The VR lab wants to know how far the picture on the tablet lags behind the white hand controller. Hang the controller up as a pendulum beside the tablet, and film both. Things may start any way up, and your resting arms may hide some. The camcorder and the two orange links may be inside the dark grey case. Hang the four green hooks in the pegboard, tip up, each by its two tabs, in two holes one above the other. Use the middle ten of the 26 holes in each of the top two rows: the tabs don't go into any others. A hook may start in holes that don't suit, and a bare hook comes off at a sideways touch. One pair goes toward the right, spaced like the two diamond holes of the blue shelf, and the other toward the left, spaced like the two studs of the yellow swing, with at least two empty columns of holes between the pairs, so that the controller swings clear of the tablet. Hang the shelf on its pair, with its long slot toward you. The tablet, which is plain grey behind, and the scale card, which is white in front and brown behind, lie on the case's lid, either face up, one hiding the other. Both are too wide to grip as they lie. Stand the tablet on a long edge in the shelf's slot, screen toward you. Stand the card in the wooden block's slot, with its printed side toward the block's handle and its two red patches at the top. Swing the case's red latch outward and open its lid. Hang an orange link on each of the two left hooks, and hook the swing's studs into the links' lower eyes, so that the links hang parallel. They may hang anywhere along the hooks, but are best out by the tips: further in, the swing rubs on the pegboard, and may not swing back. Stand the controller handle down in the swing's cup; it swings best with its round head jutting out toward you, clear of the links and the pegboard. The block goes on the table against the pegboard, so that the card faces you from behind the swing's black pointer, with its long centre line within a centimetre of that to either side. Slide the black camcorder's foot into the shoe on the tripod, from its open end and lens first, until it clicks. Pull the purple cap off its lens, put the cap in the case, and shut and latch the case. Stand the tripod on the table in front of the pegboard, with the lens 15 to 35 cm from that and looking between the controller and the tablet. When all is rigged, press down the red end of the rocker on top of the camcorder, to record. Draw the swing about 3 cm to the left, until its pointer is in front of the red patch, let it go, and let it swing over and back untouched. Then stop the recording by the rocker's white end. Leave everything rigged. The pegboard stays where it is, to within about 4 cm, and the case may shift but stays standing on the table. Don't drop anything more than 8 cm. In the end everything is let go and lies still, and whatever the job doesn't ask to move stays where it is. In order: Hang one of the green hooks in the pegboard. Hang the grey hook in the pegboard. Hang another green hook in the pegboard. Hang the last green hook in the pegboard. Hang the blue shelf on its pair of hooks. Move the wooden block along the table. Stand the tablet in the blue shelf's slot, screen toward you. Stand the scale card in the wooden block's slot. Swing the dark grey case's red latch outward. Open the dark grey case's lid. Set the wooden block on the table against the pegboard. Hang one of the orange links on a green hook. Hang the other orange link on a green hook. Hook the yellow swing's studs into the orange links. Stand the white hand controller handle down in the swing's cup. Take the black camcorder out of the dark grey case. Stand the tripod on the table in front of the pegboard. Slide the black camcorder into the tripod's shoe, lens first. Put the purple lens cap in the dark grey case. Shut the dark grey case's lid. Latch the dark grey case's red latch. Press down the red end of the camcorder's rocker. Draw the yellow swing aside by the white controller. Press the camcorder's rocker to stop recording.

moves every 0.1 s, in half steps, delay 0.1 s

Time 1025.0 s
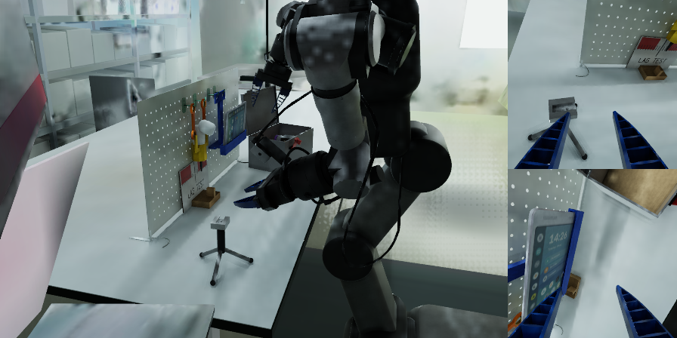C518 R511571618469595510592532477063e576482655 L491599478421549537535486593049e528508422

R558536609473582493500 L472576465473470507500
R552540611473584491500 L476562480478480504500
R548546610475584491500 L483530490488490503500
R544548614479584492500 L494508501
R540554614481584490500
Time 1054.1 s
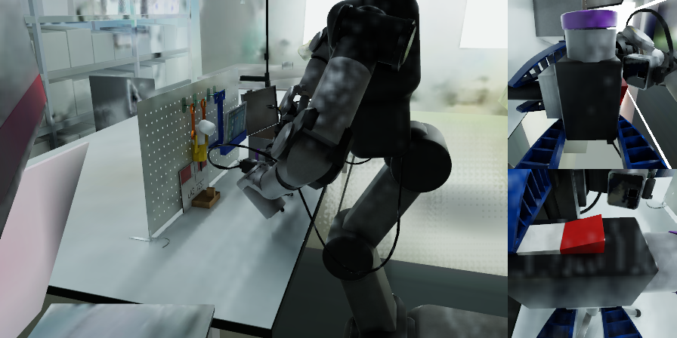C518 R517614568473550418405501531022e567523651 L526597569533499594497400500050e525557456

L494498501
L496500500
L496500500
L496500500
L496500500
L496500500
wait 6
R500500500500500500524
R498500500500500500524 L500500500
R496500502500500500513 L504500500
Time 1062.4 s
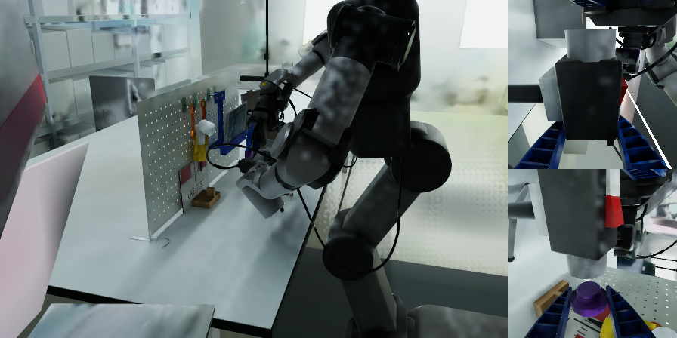C518 R494598576472551418483414452039e568522652 L526596569533499594497400500050e524557456

R506500495
R506500495
R506500495
R506500495
R506500495
R504500498
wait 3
R513492531509504489490 L500500500500500500524
R525480562516508480490 L500498500500500500524
R530472593524512477490 L500500500500500500520
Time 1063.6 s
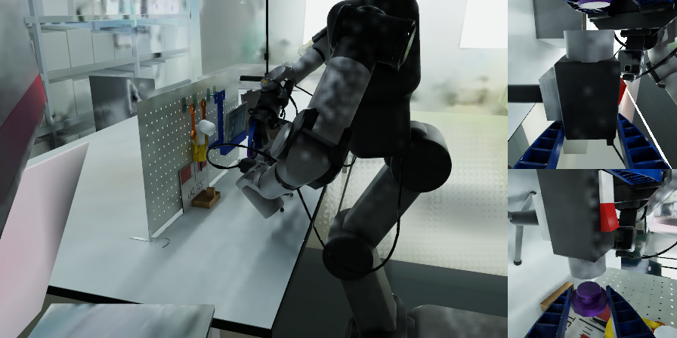C518 R498595584475559423471420448039e570513654 L526596569533499594497400500071e524556455

R535470607529514473490
R539474619533516470490 L492502477
R541476620533518472490e539424510 L483504452
R541482622533522472490e541442506 L478506440
R541486622534524474490 L478506442
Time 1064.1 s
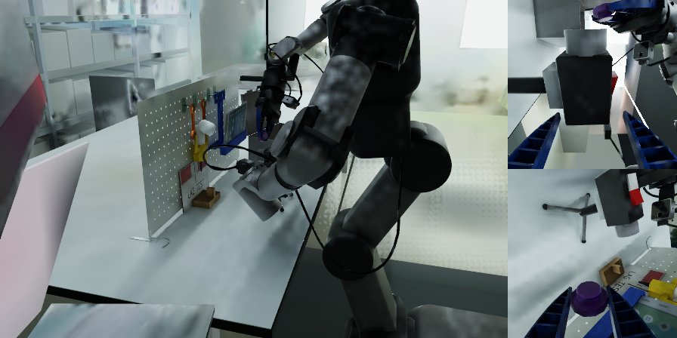C518 R509590615483584449441450436039e577494658 L523596560534498594497400499072e524555452

R541496622534524476490 L487506467
R543504622534524476490 L495506490
R543510624536526478490
R541516624536528480490
R543524622536528482490
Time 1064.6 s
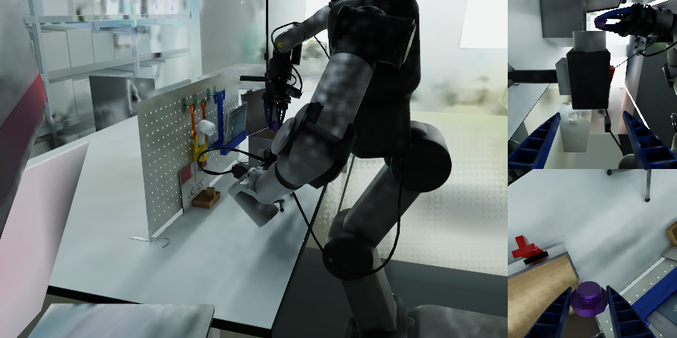C518 R521593647494598482419485443040e581488658 L522596557533499594497400500072e525553450

R541530620537528484490
R531548589527520489490e496526504
R522564556517512494490e488538505
R514576521506506495490
R507578505
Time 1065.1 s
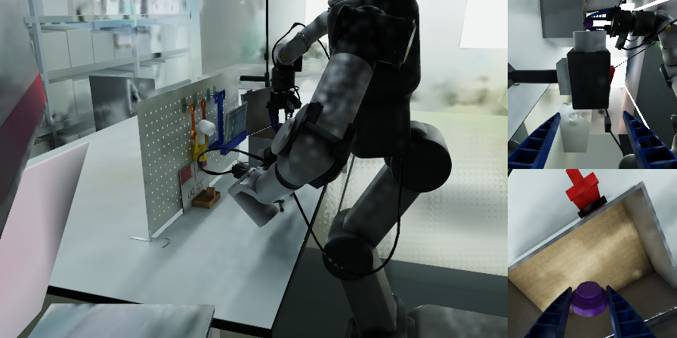C518 R526607664500600500412500453040e579493658 L522596557533499594497400500072e525553450

R504570500
R506562501
R504544502
R504528502
R500512504
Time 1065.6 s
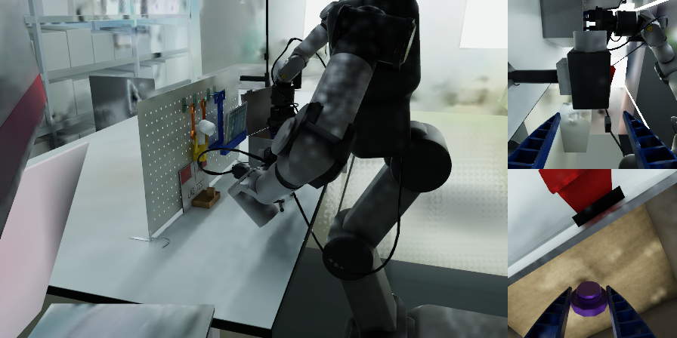C518 R527619663500600500412500453040e575500658 L522596557533499594497400500072e525553450

R500504502
hold
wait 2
R500502502500500500518
R500502502500500500518
R500502502500500500515
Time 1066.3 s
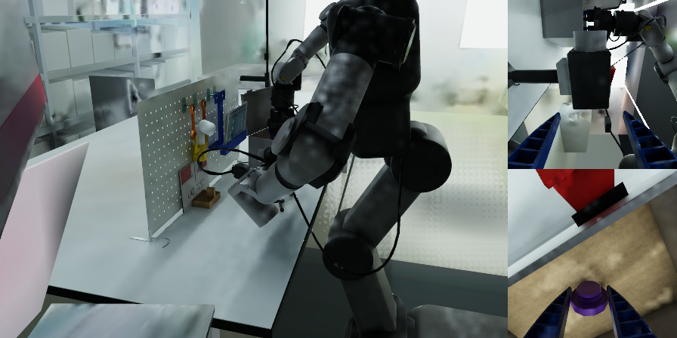C518 R527619664500600500412500453055e575500658 L522596557533499594497400500072e525553450

hold
hold
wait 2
R500472500
R500442500
R496426500
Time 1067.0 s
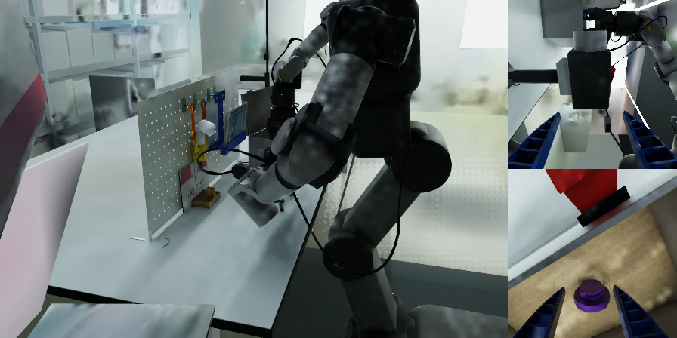C518 R528612664501600500412501453056e577497658 L522596557533499594497400500072e525553450

R494428499
R496428498
R496428500
R508466517494512517475
R518504536487524532475
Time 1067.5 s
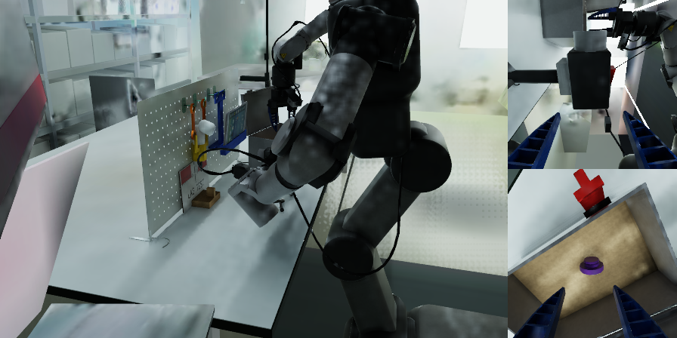C518 R526599665491599496410490458039e586488658 L522596557533499594497400500072e525553450

R543518550483532532485
R546514552481536534500
R541508548485532528500
R538504540488526517500
R527496531488524517500
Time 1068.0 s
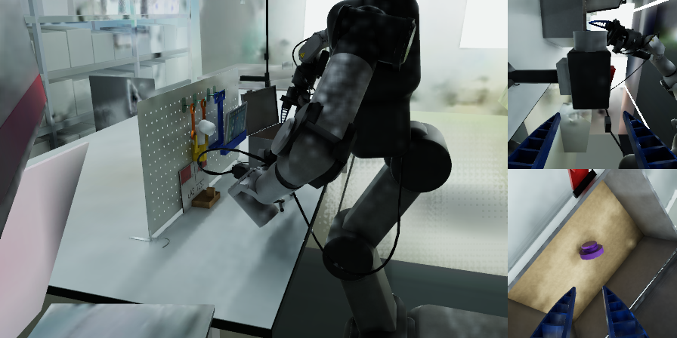C518 R533601673464592486409462484031e596485657 L522596557533499594497400500072e525553450

R523490530486524518500
R527488529486524518500
R525484530486522518500
R532468535478530520500
R534452541470538525500
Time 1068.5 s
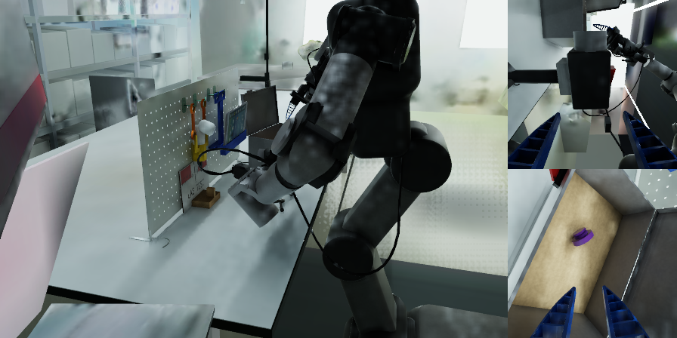C518 R537595680443580482418444513031e600483656 L522596557533499594497400500072e525553450

R542424556470546521500
R541400562471550515500
R517390563488546497500
R496394555500536482500
R456398537510524481500e490408459
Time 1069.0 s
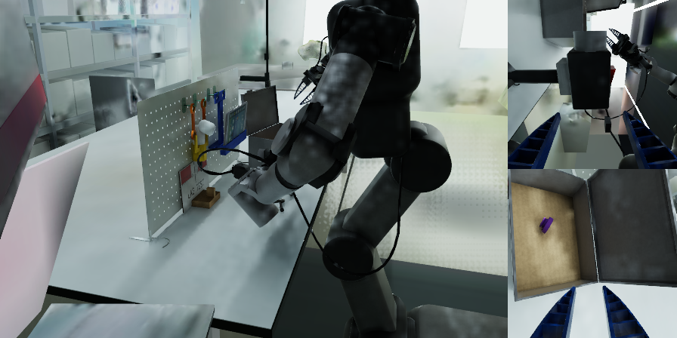C518 R543572694434575496435447554031e602472651 L522596557533499594497400500072e525553450

R442418526518516476500e464420464
R437446509517508470500
R428454506519502472500
R427466498517500474500
R429474493518498476500
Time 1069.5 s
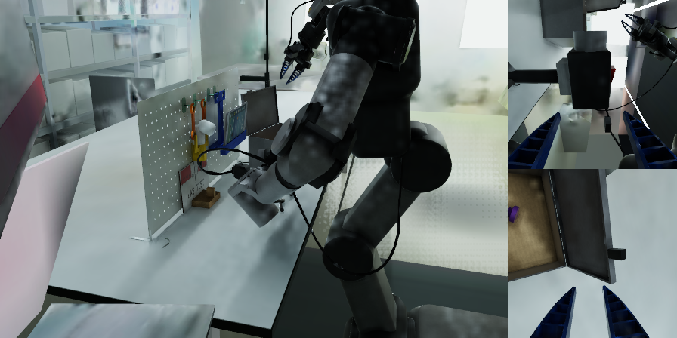C518 R527556700453587515429453553031e591455643 L522596557533499594497400500072e525553450

R437484493516498478500
R443486492514498480500
R468492497509498489500
R490500499
hold
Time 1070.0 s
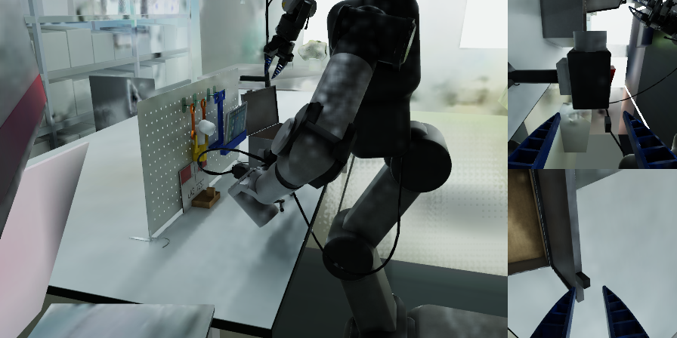C518 R516553699464591523423458548031e574450637 L522596557533499594497400500072e525553450

hold
hold
R498518498502500504490
R494536499505500510490
R495540494501498506494
R494530497
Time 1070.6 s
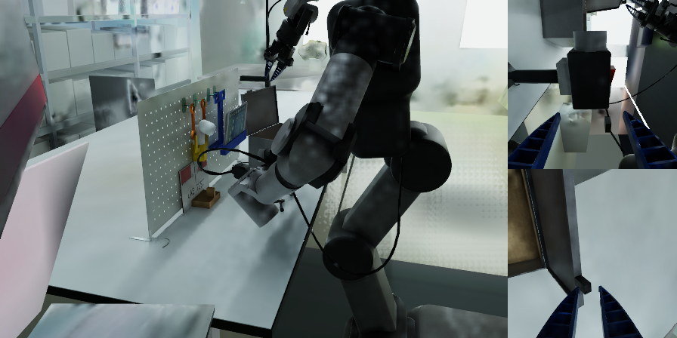C518 R515558699461588525425453547021e575452638 L522596557533499594497400500072e525553450

R494512501
hold
R508498495504500504500
R515498490507500507500
R520502482505500510500
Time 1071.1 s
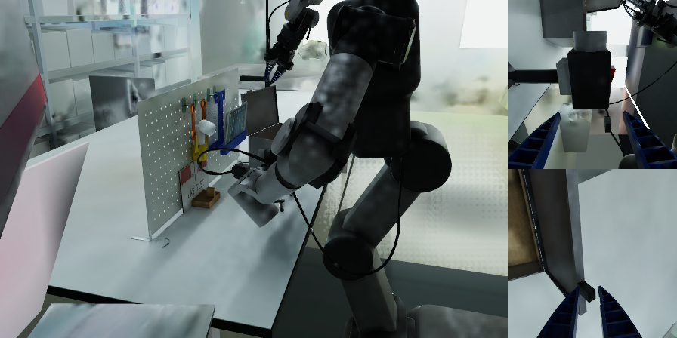C518 R516559699458586528427450546021e578453640 L522596557533499594497400500072e525553450

R520500482505500512500
R526500479505500514500
R532502475508498515500
R537506468508498517500
R540508464508500519500
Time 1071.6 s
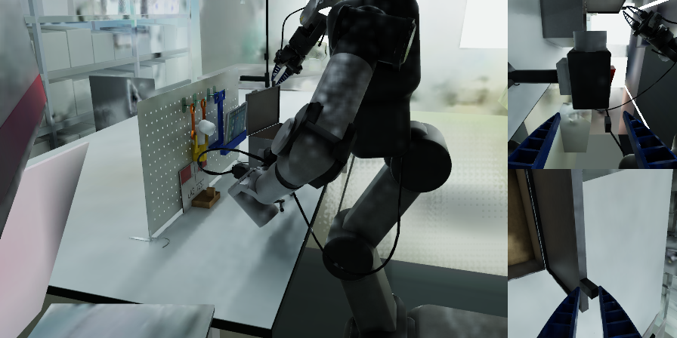C518 R525559695446576536435435540021e596454641 L522596557533499594497400500072e525553450

R544512459510500521500
R548516457510500523500
R546522455506500523500
R544526457506500521500
R546532463508500519500
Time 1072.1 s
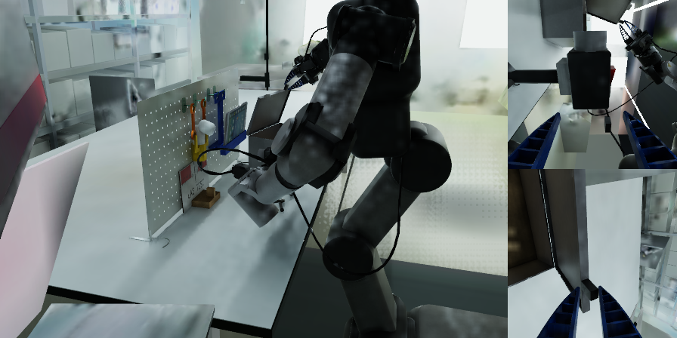C518 R537563686432560543449420530021e611463644 L522596557533499594497400500072e525553450

R549538465508502517500e483532528
R547546465508502515500e458540543
R550556463505500512500
R549560469505500512500
R546558477507500511500
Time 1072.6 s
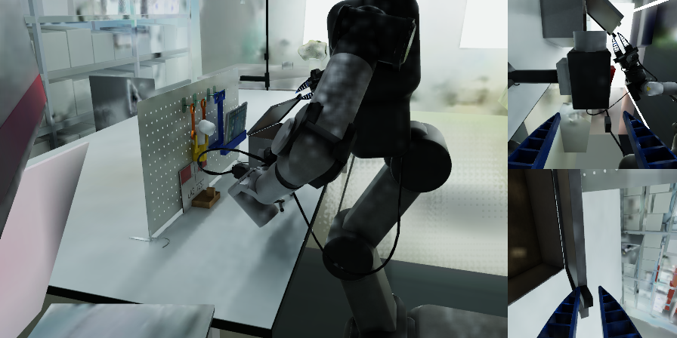C518 R546572679424545548462411523021e608476651 L522596557533499594497400500072e525553450

R540562476505500510500
R536564478505500510500
R530564481505500510500
R526566481505500510500
R522562484505500510500e521594490
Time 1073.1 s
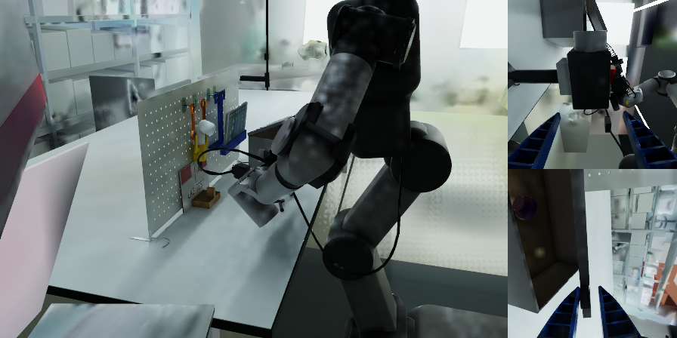C518 R554586675420533551472406518021e602500657 L522596557533499594497400500072e525553450

R519560486505498508500e536582482
R520550496507502505500
R512542497505502506500
R504532498503500506500
R504526498e524530483
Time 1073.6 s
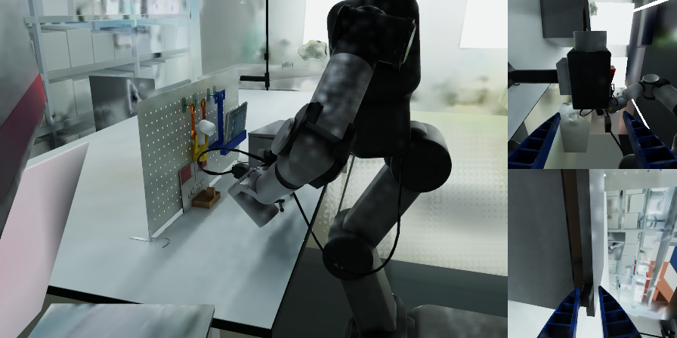C518 R557599672418526551478404514021e606519654 L522596557533499594497400500072e525553450

R502522500502500504500e526524483
R506522501
R502514500
hold
R511494493500500502510
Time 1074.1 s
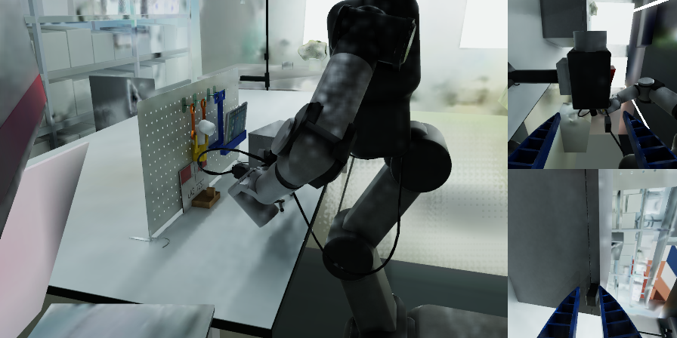C518 R558602672418524552479403513023e610523651 L522596557533499594497400500072e525553450

R524490483500500502510
R534492478500500498505
R534492476e531492491
R521496486e525494491
R510500499
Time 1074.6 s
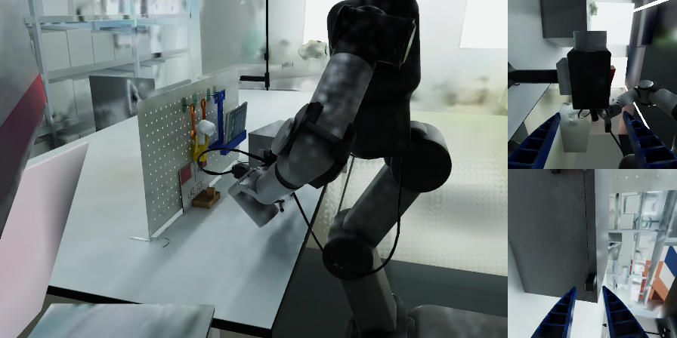C518 R564600668418524552479403513030e613522650 L522596557533499594497400500072e525553450

hold
hold
R508502481481504508500
R516504462463508514500
R518506446450512519500
R518506438442516524500
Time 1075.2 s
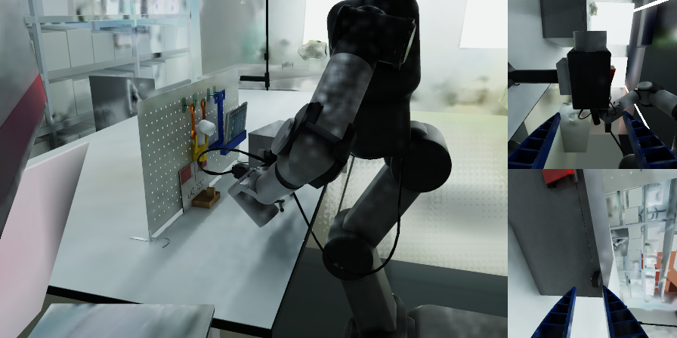C518 R566601662418528550490407536030e616522649 L522596557533499594497400500072e525553450

R509508435439518531500e536504480
R501508432437520537500e541512474
R488506441442522540500
R474508442444522542500
R456506446447520548500
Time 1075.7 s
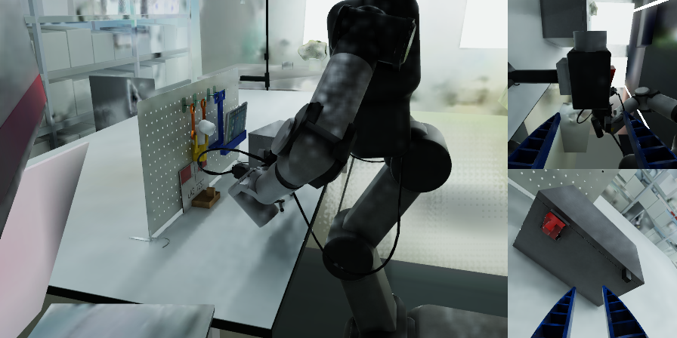C518 R564603644417526549532450580030e622528642 L522596557533499594497400500072e525553450

R444506450449518550500e518552456
R440504462458516545500e515550454
R447504473466514538500
R447504475473508533500
R448504479479506528500
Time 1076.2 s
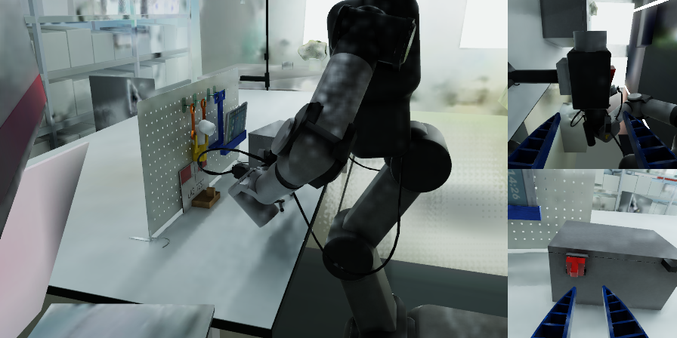C518 R551604636416514552552492585030e623538635 L522596557533499594497400500072e525553450

R469502489488504517500e500522478
R489498495e507506489
R502500502
hold
hold
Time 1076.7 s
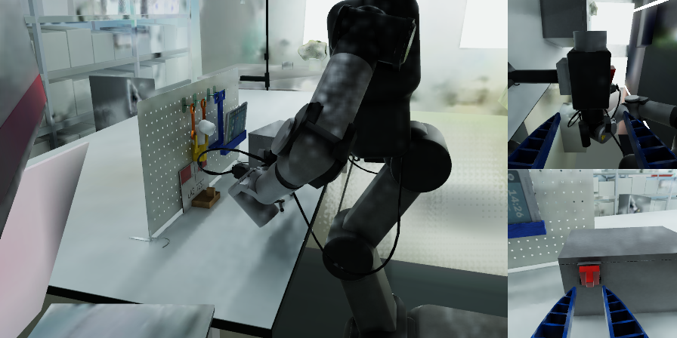C518 R547604635416511553554500584030e622543632 L522596557533499594497400500072e525553450

R483504512
R468506523
R466500524
R474500517
R485500508
R492500505
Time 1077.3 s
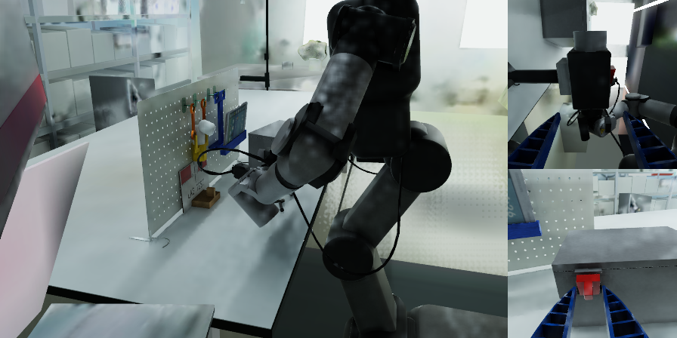C518 R541605638416511553554501584030e620543633 L522596557533499594497400500072e525553450

R498500502502500500494
R498500502502500500494
R498500500500500500487
R498500500500500500487
R498498500500500500489
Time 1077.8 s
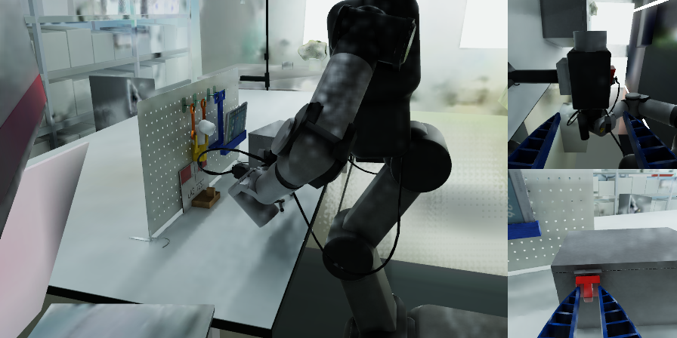C518 R541605638416511553554500584015e619543633 L522596557533499594497400500072e525553450

R498498500500500500492
R498500500500500500493
R500500502500500500494
R500498502500500500495
R498498502500500500495
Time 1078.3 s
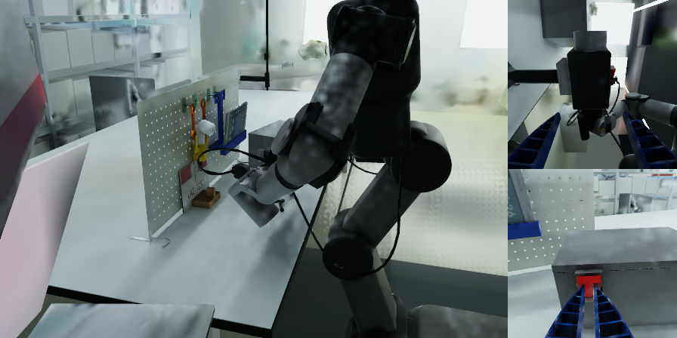C518 R541605638416511553553500585010e620541635 L522596557533499594497400500072e525553450

R496498502495500492504
R496496502490500485500
R494494505483500474500
R493494507478500466500e509430545
R491492507476498464500e501426548
R491494507476500464500
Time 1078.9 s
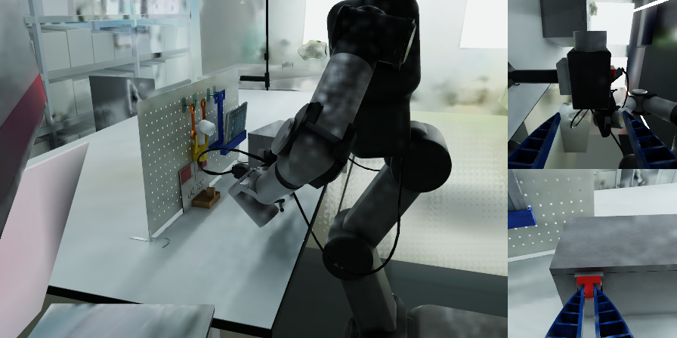C518 R539604639422539549553500585010e619530643 L522596557533499594497400500072e525553450

R492494505481500472500
R492494503486500479500
R496496502493498489500
R496496502
R498496502500500500521
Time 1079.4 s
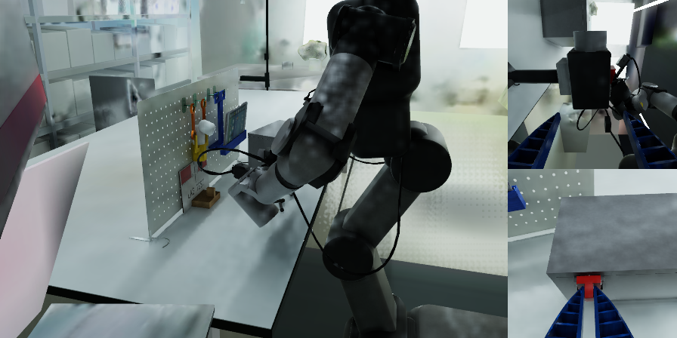C518 R538604640430557544553500585013e616519650 L522596557533499594497400500072e525553450

R496496500500500502521
R496498500500500502514
hold
hold
hold
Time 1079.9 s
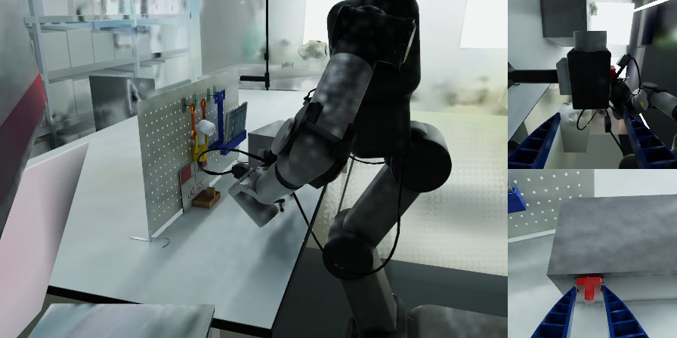C518 R538603640430556544553500585030e617518650 L522596557533499594497400500072e525553450

hold
R517486488
R534472476
R530484481
R513496493
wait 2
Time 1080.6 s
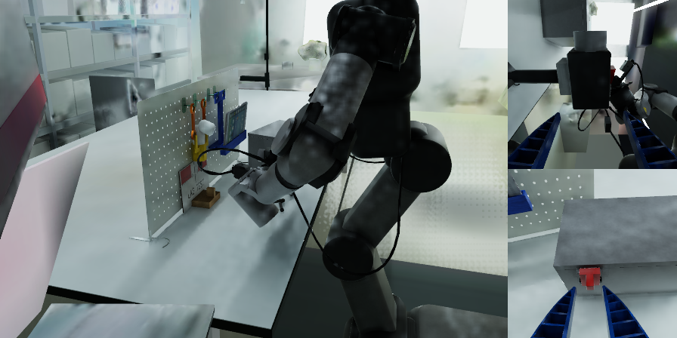C518 R542600637430556544553500585030e617514651 L522596557533499594497400500072e525553449

hold
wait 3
R490494477492478497494 L466486502503486510482
R479488454481458494494 L432472505504474518482
R471478435471448489487 L402458506505462526490
R463474419460442486487 L386448508505456532500
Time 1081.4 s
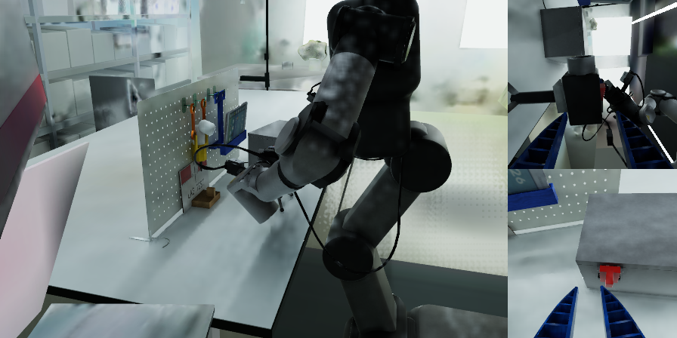C518 R538598625425566509526516595018e611501654 L506590559512500599513401498055e528553446

R455466414450456481489 L378444505501452532500
R453466414443470476491 L374444505500450534500e539512490
R446460411447474475493 L388448506497456530500e534518502
R452468425457476474495 L398452507495460527500
R456470446472482485500 L420460504494468523500
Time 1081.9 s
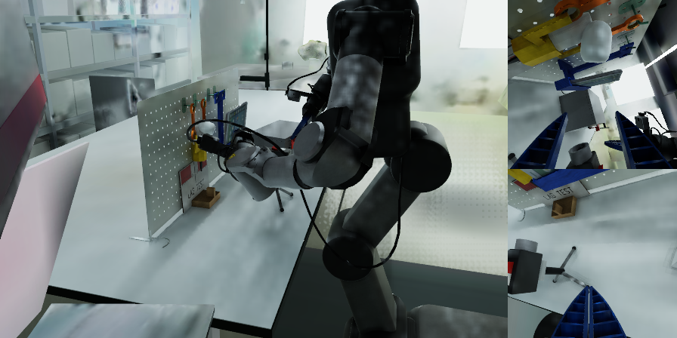C518 R530591602446573458512556582000e600485657 L476578560472501596538408512055e534554444

R466480467487486489500 L436466505496476519500
R474486466490484485500 L466482504499488510500
R474486459490480481504 L490490501
R464480445502458482500
R461476436510438483500
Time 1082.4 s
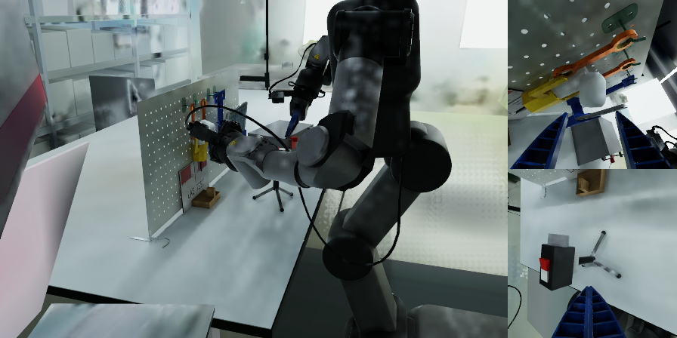C518 R527589592469577444507560579000e590491657 L470574561464500593542411516055e535556446

R454470441522426500500
R459476450531422511500
R467480455535422512500
R469480457536422514500
R474482459538422516500
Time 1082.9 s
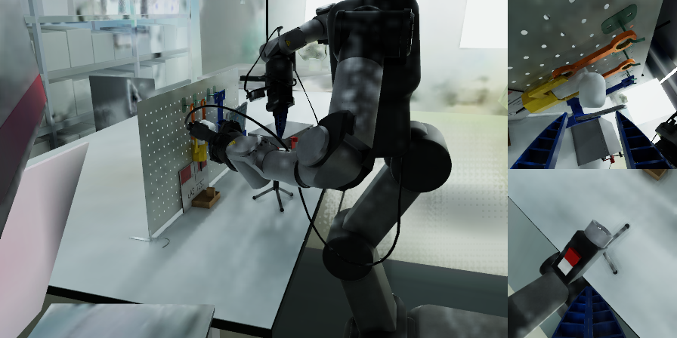C518 R519584579504593463442532575000e559501650 L470574561464500593542411516055e535556446

R478484460538424518500
R480484464536430518500e396486424
R483486468534434519500
R485490473528446515500
R490492479523458512500
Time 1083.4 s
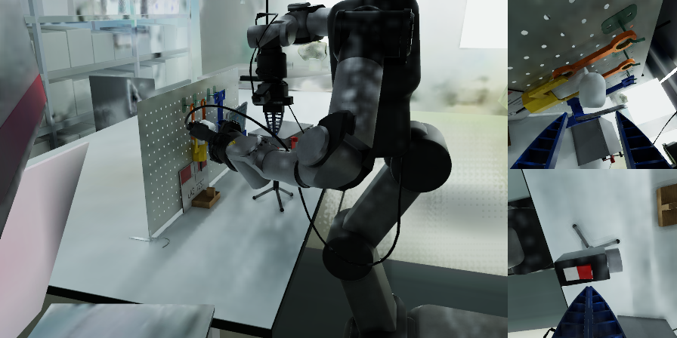C518 R515581572502600493408505539000e538499637 L470574561464500593542411516055e535556446

R495496490513478507500e472466465
R499498494502492502500e491472487
R498498504
hold
hold
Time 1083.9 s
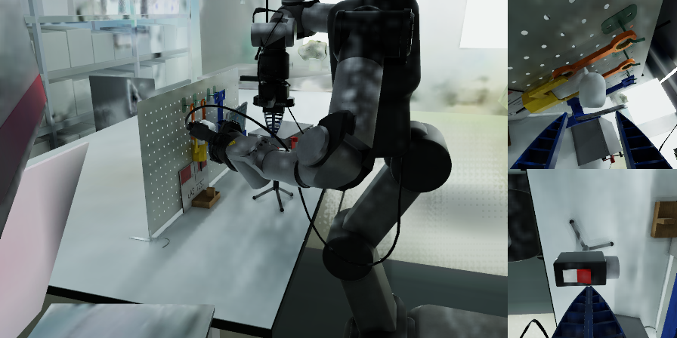C518 R514581571499600498404500529000e532495630 L470574561464500593542411516055e535556446

hold
R500514498
R500528498
R502534498e493492489
R502532498e491484487
R498520502
R498514500
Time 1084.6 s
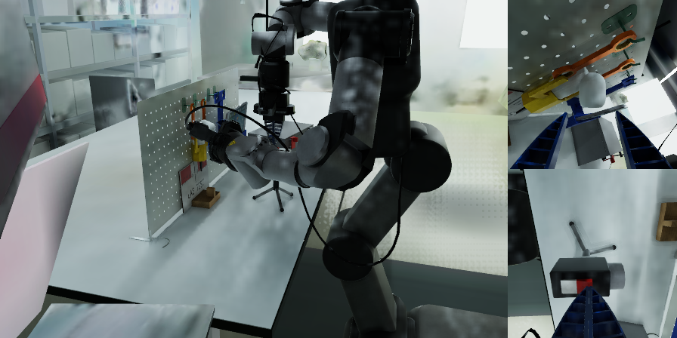C518 R515588571500600498404500529000e532495629 L470574561464500593542411516055e535556446

R496512500
R498512500e495486490
R500512500e493482489
R498510502
R498508502
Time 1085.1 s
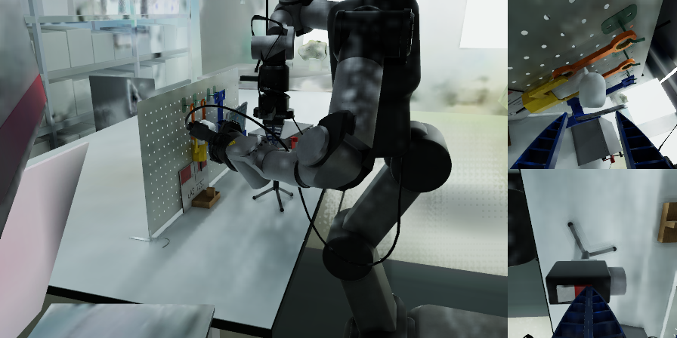C518 R514590570500600498404500529000e531493628 L470574561464500593542411516055e535556446

hold
hold
hold
R500486500502500500508 L494500521
R500470500 L486500540498500500500
R513462493 L485498546
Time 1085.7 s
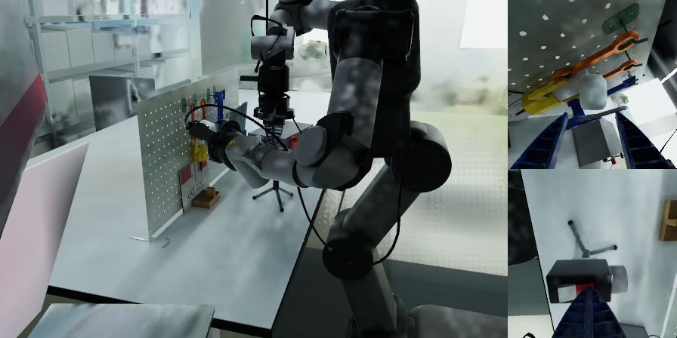C518 R515587570500600499404501530000e531491627 L468574565464501593543411517055e533557449

R529466489 L486498542
R539468486 L491498533
R539468486e503460494 L493498525
R523480492e503468494 L495500515
R504494500 L499500506
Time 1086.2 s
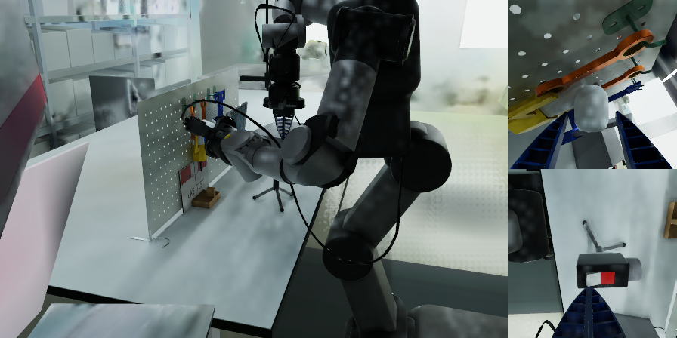C518 R523581568500600499404500529000e531486627 L466574571464501593543411517055e529558453

L500500502500500500495
L500500502500500500495
L500500502500500498495
L500500502500500498495
L500500502500500500495
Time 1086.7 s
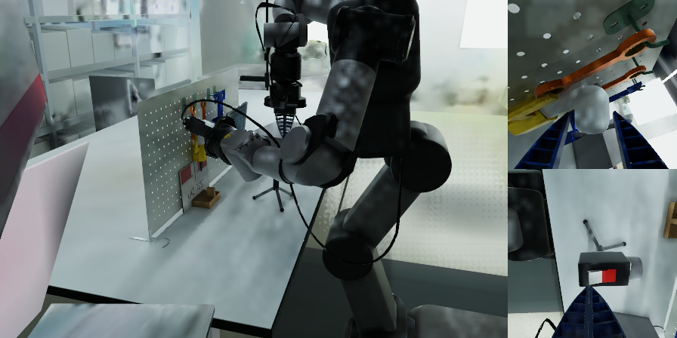C518 R523581568500600499404500529000e531485626 L466574571464501593543411518047e528558453

L500500502500500500495
L500500502500500500495
L500498502500500500495
L500498502500500500495
L502498502500500500495
